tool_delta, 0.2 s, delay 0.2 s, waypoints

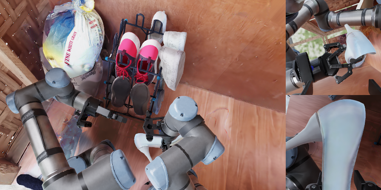R 168 816 162, -2 99 -11, -5 11 99, 50. L 10 766 230, 91 -8 -41, 19 95 24, 87. Camera 1227, 10 91 41, 99 -11 0

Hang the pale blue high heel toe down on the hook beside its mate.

R499500499500500500462 L546555501499502469501
